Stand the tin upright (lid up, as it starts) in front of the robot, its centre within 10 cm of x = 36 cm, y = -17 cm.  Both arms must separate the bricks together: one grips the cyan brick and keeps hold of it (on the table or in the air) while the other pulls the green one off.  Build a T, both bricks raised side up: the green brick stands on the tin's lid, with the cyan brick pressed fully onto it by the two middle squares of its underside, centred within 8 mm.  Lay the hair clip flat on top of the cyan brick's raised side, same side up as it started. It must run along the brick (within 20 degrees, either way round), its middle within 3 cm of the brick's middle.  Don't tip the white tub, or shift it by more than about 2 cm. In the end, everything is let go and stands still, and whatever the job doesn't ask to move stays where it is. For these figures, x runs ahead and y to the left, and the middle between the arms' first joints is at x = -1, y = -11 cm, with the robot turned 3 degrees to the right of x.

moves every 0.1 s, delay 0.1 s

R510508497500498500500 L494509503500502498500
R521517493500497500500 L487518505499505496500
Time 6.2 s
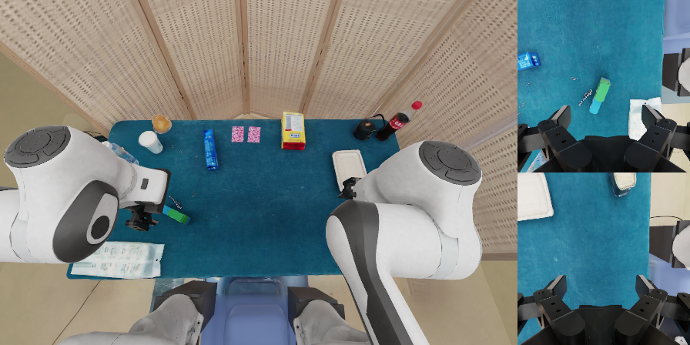C569 R556643271500600499493499400085e550557153 L429642277499600499495499400085e425556160

R532526489500495500500 L481527508499507495493
R540533486500494500500 L476535510498509494493
R542536484500494500500 L475540510498510494495
R542536484501493499500 L475541511498510494500
R541535485501493499500 L474541511498510494500
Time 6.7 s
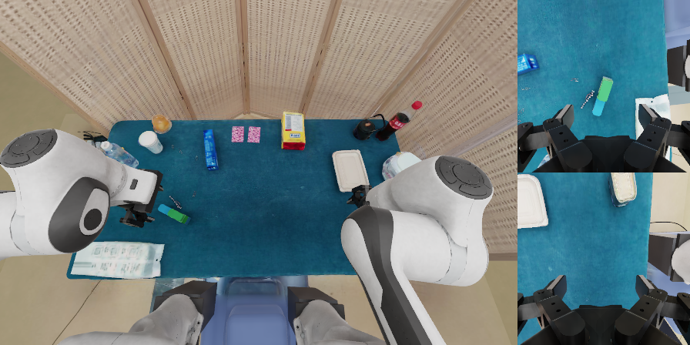C569 R568652267499600499498499400085e550557153 L422651280507600498486499401078e423554165

R540535485501492499500 L474541511498511494500
R529527489500494499500 L482531508498508495500
R530528489500494499500 L483532509498508495492
R532529489500494499500 L483532510498509494492
R537533488500493499500 L480535513498510493494
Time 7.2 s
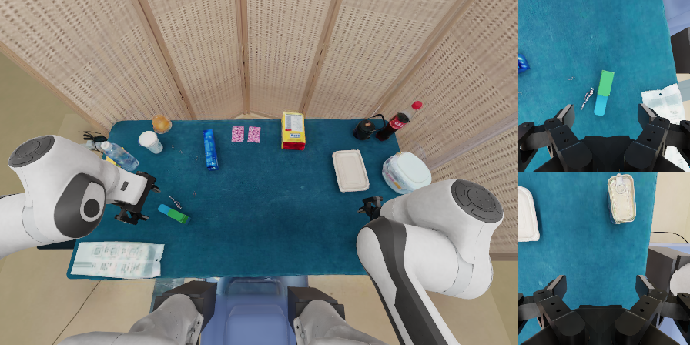C569 R579660263500600500504500400085e550556154 L414662282512599496476498403070e421551176

R529528489499494500500 L485528512498507494500
R530529489499494500500 L484529513498507494496
R532530489499494499500 L484531515499508494500
R538534487499493499500 L482535516499510493500
R530528489499495499500 L486529513499507495500
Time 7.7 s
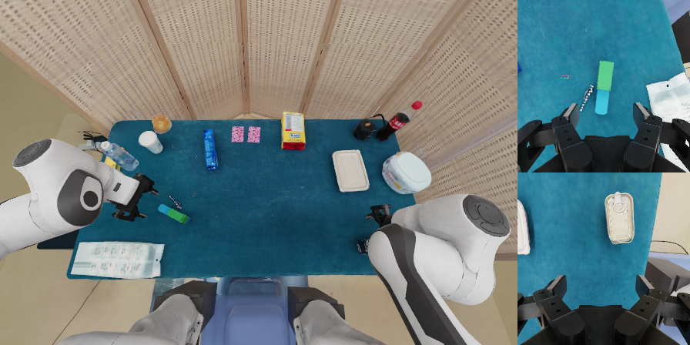C569 R591670259500600501510501400085e552554159 L407672284519598493467499406066e420549189

R530529488499494499500 L485530513498507495500
R529529489499494499500 L487529513498507496500
R529529488499494499500 L487529513499507496500
R528528488498494500500 L487528512499506496500
R522522490498495500500 L490523510499505497500
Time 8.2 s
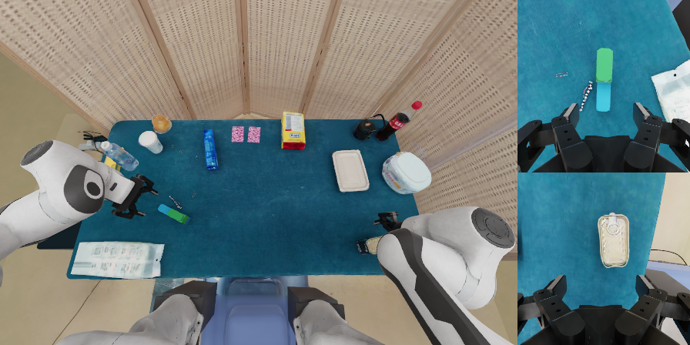C569 R599677256500600501514501401085e554552165 L403679286523597490461500408066e419549200

R519519492498496499500 L492521509499503498500
R518516494499496499500 L495519508
R517514495499496499500 L497517507
R516513495499497499500 L497516506500502499500
R516512495499497499500 L498515505
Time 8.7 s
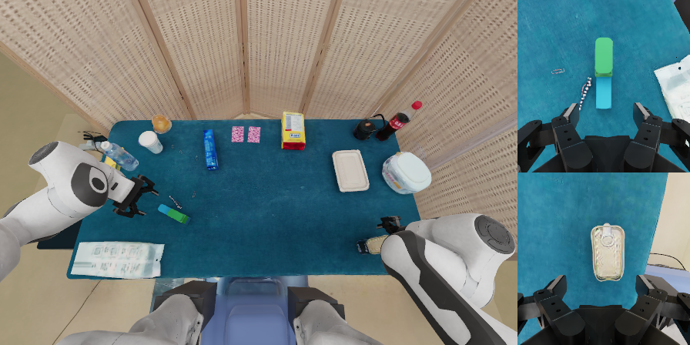C569 R604682254499600501517501401085e556551170 L401685287524596488459499409066e419550208

R516511495498497498500 L497515505
R516511494498497498500 L497515505
R515511495498497498500 L497514505
R512509496499497499500 L498511505
R510507496499497499500e507499509 L498509505
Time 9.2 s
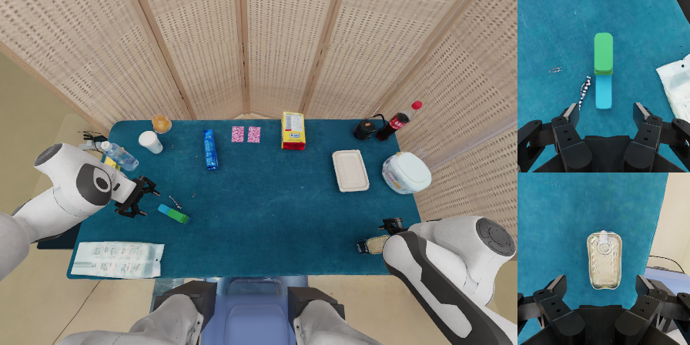C569 R606684253499600501518501402085e557550173 L400687288525596488459499409066e419551210

R508506497 L499507505
R507505498 L499507504
R505504499 L499506504
R504504500 L499506503
R502503500 L499505502
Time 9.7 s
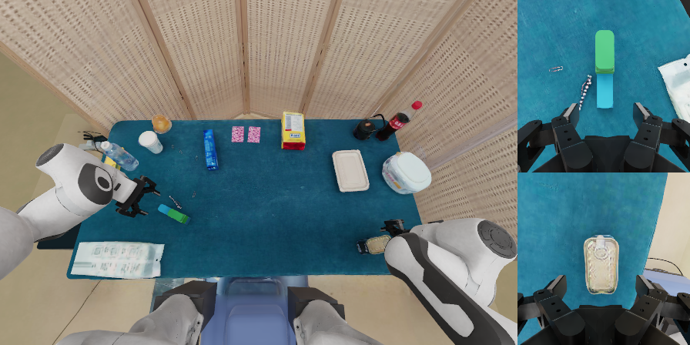C569 R608685252500600501519501402085e558550174 L400688288525596488458500409066e420551212

R501502501 L499503501
hold
hold
hold
L501498500
